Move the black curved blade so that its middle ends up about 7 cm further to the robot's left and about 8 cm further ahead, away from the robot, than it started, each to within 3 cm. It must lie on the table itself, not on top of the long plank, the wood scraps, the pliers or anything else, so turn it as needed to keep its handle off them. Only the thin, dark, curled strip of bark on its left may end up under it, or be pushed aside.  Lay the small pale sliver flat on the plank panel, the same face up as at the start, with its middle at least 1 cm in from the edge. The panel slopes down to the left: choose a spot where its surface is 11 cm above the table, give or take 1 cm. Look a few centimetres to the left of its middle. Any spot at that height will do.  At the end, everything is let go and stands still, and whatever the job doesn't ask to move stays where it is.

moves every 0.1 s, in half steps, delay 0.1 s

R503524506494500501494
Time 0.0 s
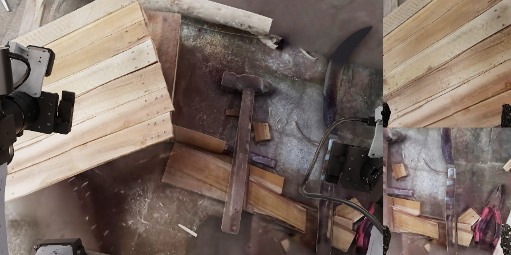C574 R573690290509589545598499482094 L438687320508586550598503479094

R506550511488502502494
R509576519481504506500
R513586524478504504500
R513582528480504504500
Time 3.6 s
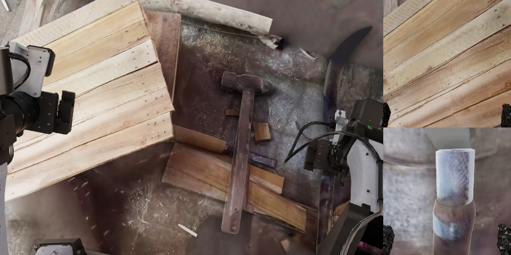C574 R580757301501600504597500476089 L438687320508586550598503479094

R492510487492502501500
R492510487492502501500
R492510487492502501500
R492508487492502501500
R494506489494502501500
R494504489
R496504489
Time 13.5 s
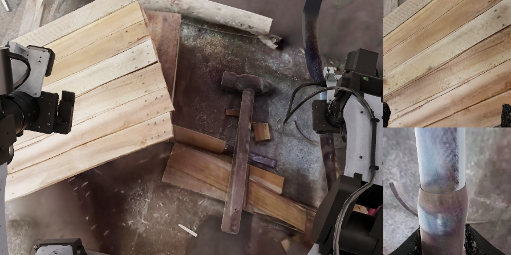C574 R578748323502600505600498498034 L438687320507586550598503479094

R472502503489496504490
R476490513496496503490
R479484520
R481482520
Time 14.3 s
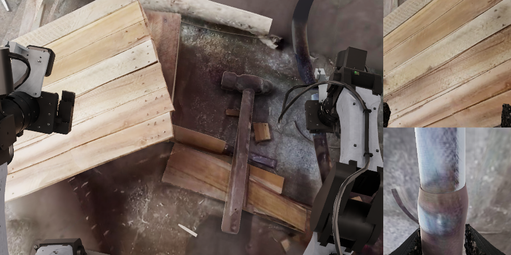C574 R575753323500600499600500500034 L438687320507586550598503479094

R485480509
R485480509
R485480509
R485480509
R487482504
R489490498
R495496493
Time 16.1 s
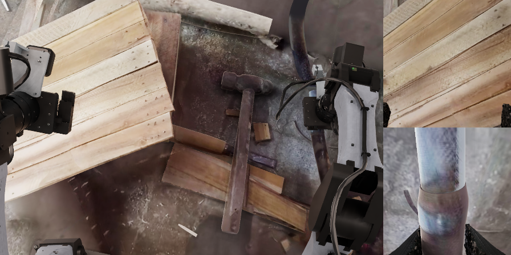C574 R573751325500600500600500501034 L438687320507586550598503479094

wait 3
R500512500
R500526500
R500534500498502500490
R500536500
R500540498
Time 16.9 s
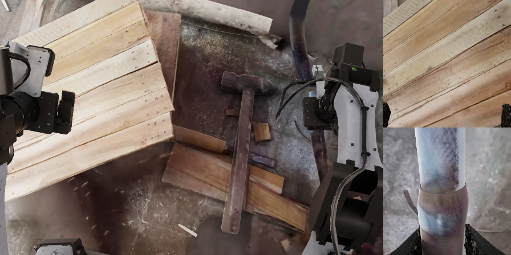C574 R573752325499600499600501500034 L438687320507586550598503479094

R500540498
R500538498
R500538500
R500540500
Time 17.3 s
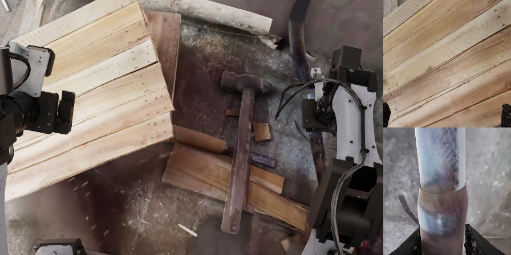C574 R573755324499600498600501500034 L438687320507586550598503479094

R500540500502502500490
R500536500
R500528500
R500522500
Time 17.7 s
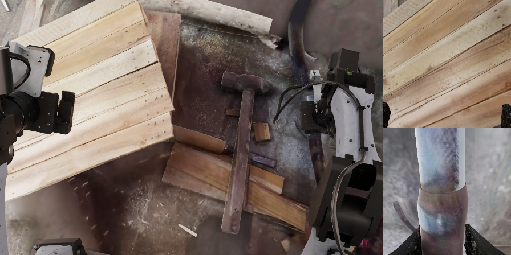C574 R573757324499600498600501499034 L438687320507586550598503479094

R500520500
R500520498
R500520498
R500520498
R500520498
R500520498
R500520498
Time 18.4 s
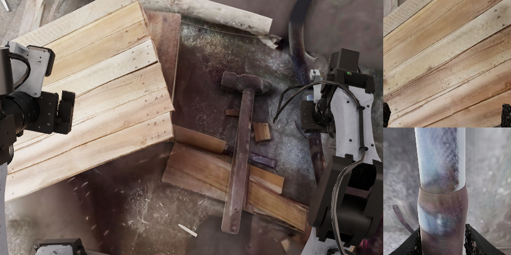C574 R573758325499600499600501499034 L438687320507586550598503479094

R500518498
R500512498
R500510498
R500510498
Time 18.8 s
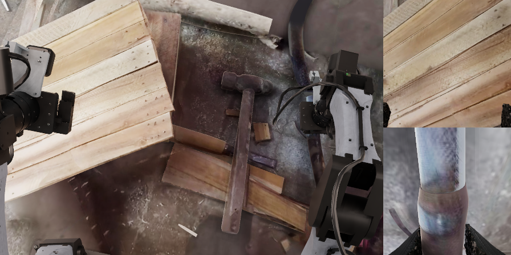C574 R573759325499600499600501499034 L438687320507586550598503479094

R500510498
R500510498
R499510496
R497510496498500500536 L510508488498508502460
R499510496498500500536 L518514478497518505460
R499504496498500500531 L531526460496532509469
R494498489 L545532445496544513489
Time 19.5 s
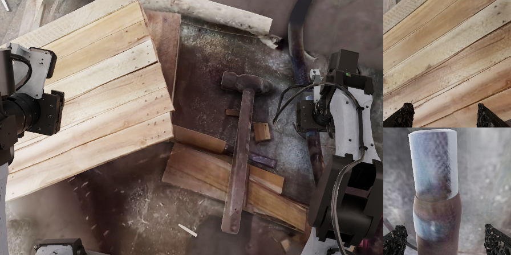C574 R574759326501600501600499499068 L439689319508587548597504477052

R494490487 L553534435495550515494
R494482487494500503500 L553534435495552515500
R493472485 L549536436493552518500
R493464485494500503500 L545542433491552518500
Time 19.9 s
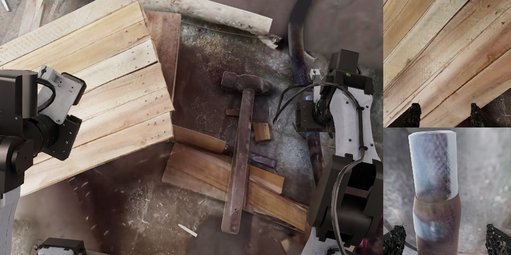C574 R574759326501600501600499498070 L448694311514589544588509454043

R493454483 L544542431491552518500
R495446485 L542544427491550520500
R497438486 L540544428489550520500
R497432486 L536544428489548520500
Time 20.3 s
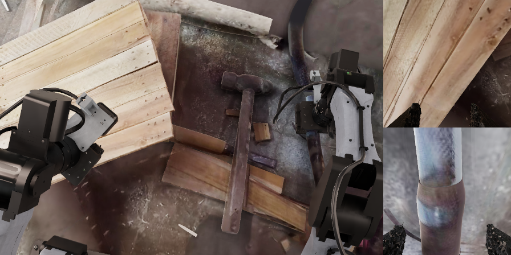C574 R573757324500600498600500498070 L457699302519591537572513432043

R499424484 L534546431489548520500
R499416482 L532548431490548522500
R501418482 L533548433490548522500
R502422477 L531550437492546522500
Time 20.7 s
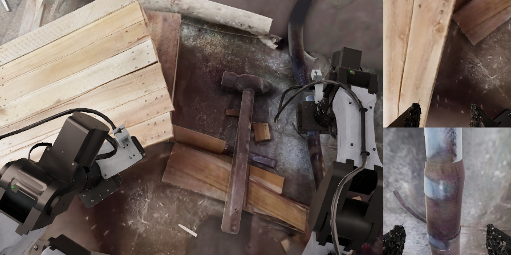C574 R573752322499600497600501498070 L466706292520594528550515415043

R501426473 L530552440492546522500
R502428469 L528554444493544520500
R502430465 L532552451493544520500
R501432463 L537554457495546517500
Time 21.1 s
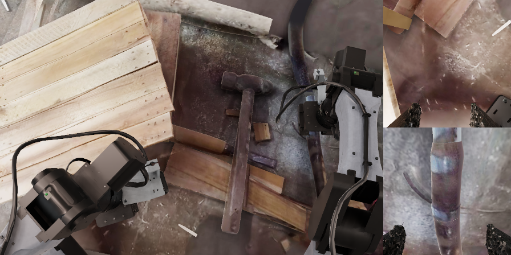C574 R572746320500600498600500498070 L473714283517597518525514404043

R500438457 L540558462495546517500
R501444451 L542562464495548517500
R502450447 L543562466495548517500
R504454444 L543564468495550517500
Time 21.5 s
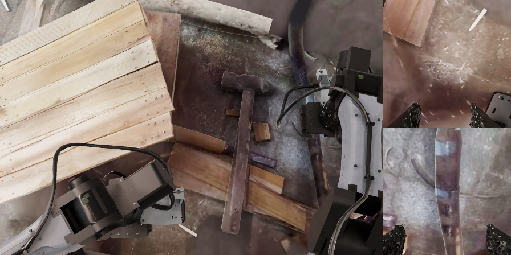C574 R572740317500600500600500498070 L480722275513599511500511401043

R504458446 L541566470495550517500
R503460449 L542568472495550517500
R503462449 L542570474495552515500
R503464451 L542572474493552516500
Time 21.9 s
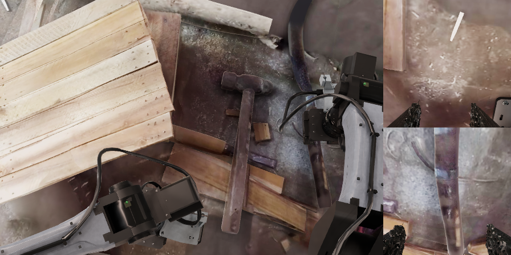C574 R572736312500600500600500497070 L488732271506600506475507403043

R503464451 L540574474493554516500
R504466455 L536570477493552516500
R503470461 L523552480492540512500
R502474467 L517546483493526507500
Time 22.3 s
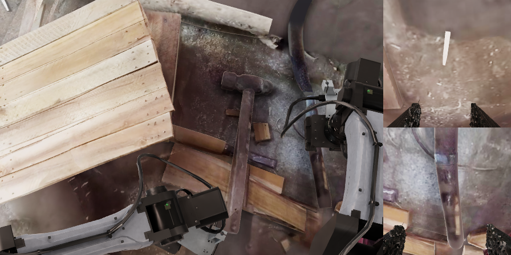C574 R572733309500600500600500497070 L495743269501600503453503412043

R502478469 L513542481495516505500
R503478471 L511546480493512505500
R503478471 L507544480493508507500
R503476471 L505536483495506507500
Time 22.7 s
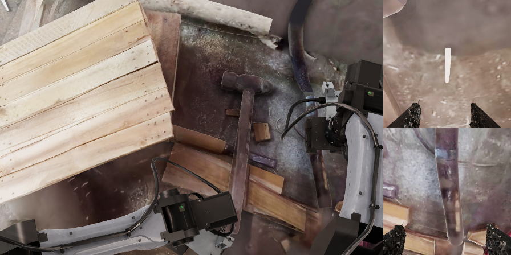C574 R572733308500600500600500498070 L499748268501600503447503415043

R503476473 L503532481495506505500
R503476473 L499530482493504507500
R503478473 L495528483493502507500
R503478473 L495528483494502509500
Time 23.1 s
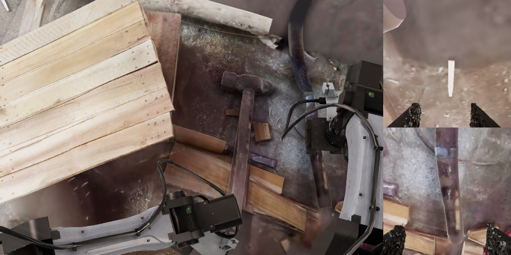C574 R572733307500600500600500498070 L502752267501600503446504416043

R503478473 L494528481493502507500
R504478475 L491524481494502509500
R504478475 L487520484494502509500
R504480475 L485516484494502509500
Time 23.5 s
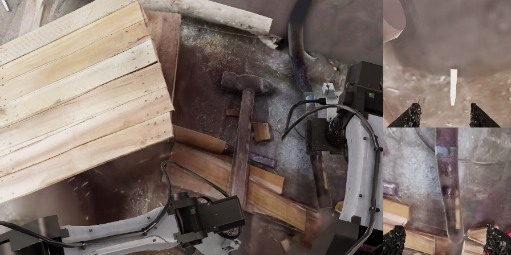C574 R572732307500600500600500498070 L503754267502600503445504416043

R504480475 L483514483494502509500
R504480475 L481514483494502509500
R504478477 L481514483494502509500
R504478477 L481514483494502509500
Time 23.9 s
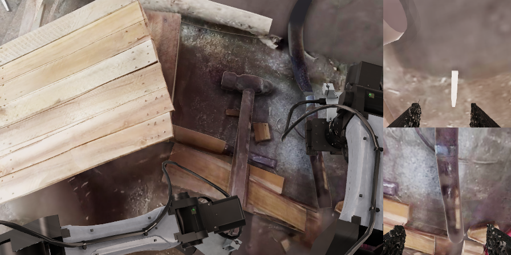C574 R572732306500600499600500498070 L503754267502600503445504416043

R503482481 L481512483494502509500
R501486484 L481512483494502509500
R501488486 L481512483494502509500
R501488486 L481512483494502509500
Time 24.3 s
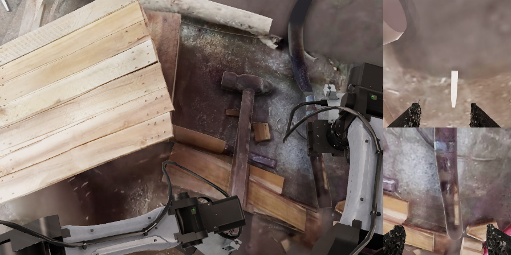C574 R572731306500600500600500498070 L503754267502600503445504416043

R501488486 L481512483494502509500
R501488486 L483510485494500509500
R501488486 L486508488495500507500
R501488486 L488506490495500507500
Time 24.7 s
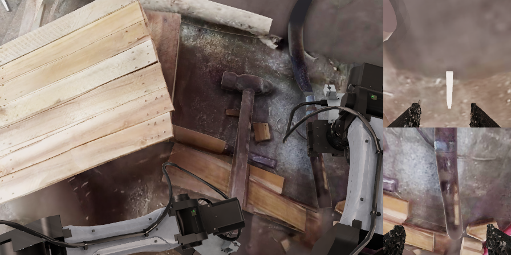C574 R572731305500600500600500498070 L502755266501600502444502417043

R502490487 L488504492495500507500
R501494492 L491502494497500505500
R499498496 L491502494497500505500
L491500494497500505500
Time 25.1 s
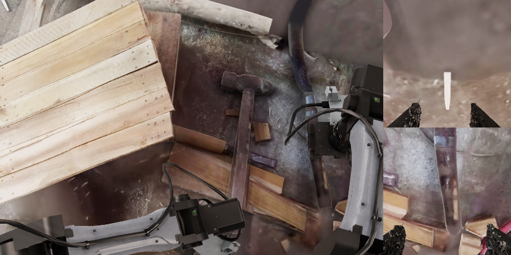C574 R572730304499600499600500499070 L502755266500600502444502417043

L491502494497500505500
L491502494497500505500
L491502494497500505500
L491500494497500505500
L491502494497500505500
L491502494497498505500
L489506496
L489512498497498505500
L490514500
L492518503
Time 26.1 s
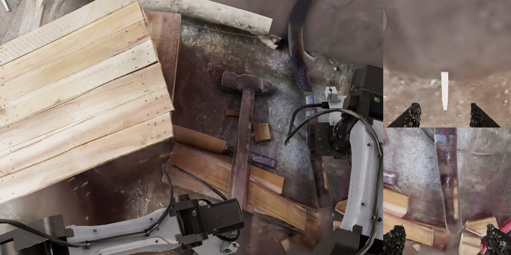C574 R572730304499600499600501499070 L501756266499600501444500417043

L497518507
L501516508
L503516508
L503518508500496498500
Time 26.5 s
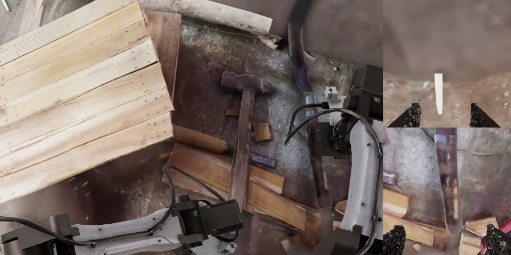C574 R572730304499600499600501499070 L500759265497600501444499417043

L503516508
L504518509
L506518509
L504516509
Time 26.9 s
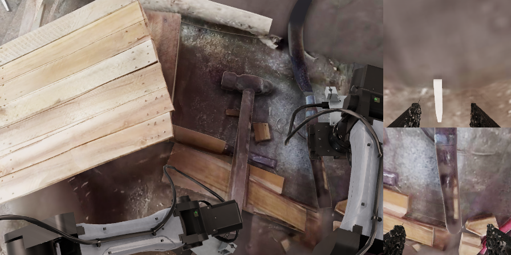C574 R572730304499600499600501499070 L500761265497600500444499417043

L504518509
L504518509
L504518509
L500500500500500500500
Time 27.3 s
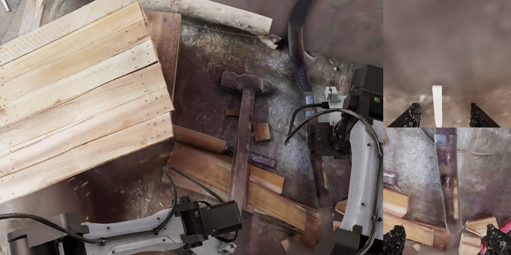C574 R572730304499600499600501499070 L500763265497600500444499417043

L500500500
L500498500
L501496504
L501494504
L501492504
L501490504
L501490504
L501488504
L501488504
L501492504500498498460
L501496504500498498460
L501496504500498498479
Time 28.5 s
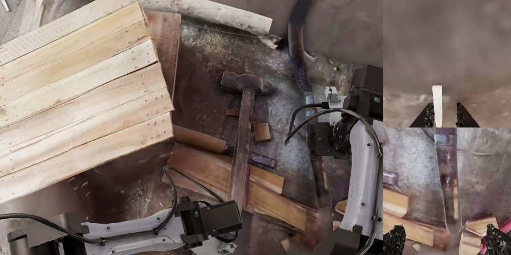C574 R572730304499600499600501499070 L500763265497600500444499417012

L501496504
L501496504
L501496504
L500496502
L500496502
L496474503
L491452504
L481410506501494496496
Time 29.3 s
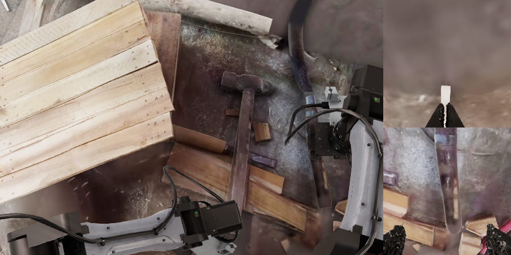C574 R572730304499600499600501499070 L500762265497600500444498417004

L475372509500488490496
L466350514499478484496
L452350515497470482496
L434362518495464485496
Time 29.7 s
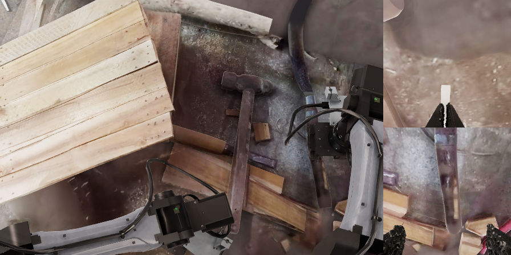C574 R572730304499600499600501499070 L498745267506600502449504414004

L425370522493462485496
L414382532494462487496
L407392537496464487496
L409418537496470491496
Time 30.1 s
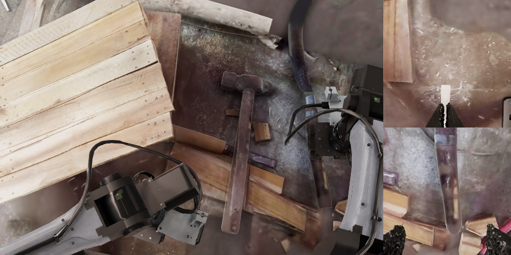C574 R572730304499600499600501499070 L487725274516599503470508405004

L415438534497480492496
L423450532499486494496
L453464519499496494496
L455468522501498494496
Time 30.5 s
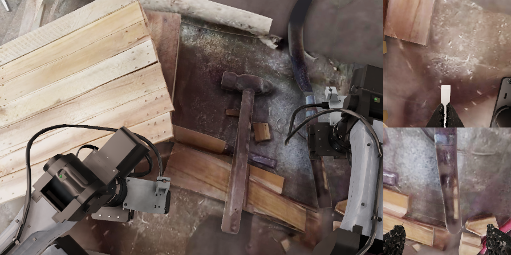C574 R572730304499600499600501499070 L473717282519598505490507401004

L450474529503496493496
L435472546503488493496
L457476530503498495496
L459482532501500496496
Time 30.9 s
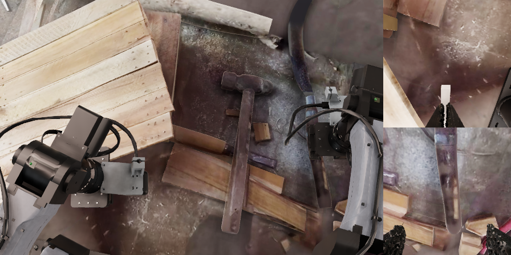C574 R572730304499600499600501499070 L464715288520598506500507400004

L456490537499498496496
L438492550499488496496
L460488536501496496496
L462490535499498494496
